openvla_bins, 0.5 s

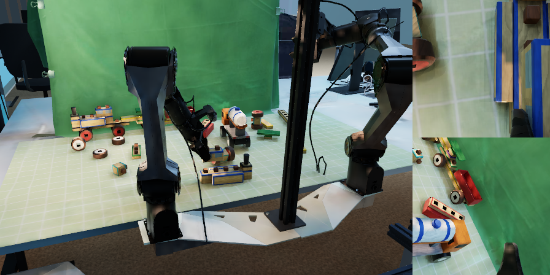R 287 -291 1070, -77 7 64, 21 -92 34, 51. L 0 47 999, 50 76 41, 20 36 -91, 31. Camera 499, 0 -93 -36

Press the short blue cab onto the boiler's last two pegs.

128 128 128 128 128 128 132 127 137 132 128 128 128 49
